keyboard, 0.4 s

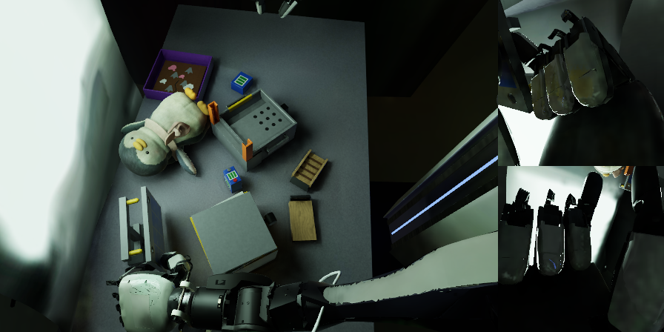R 56 510 680, -9 63 -77, 96 26 9, 35, tips 41 102 69, 45 43 74, 24 75 5, 38 73 -10, 51 70 -25. L -167 610 111, -29 40 87, -95 0 -31, 8, tips 35 -86 72, 37 -51 74, 22 -73 12, 37 -72 -1, 51 -71 -14. Camera 678, 0 89 46, 100 0 0

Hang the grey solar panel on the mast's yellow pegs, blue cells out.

R> z6 L> r1 w3 i2 q1 l1 x8
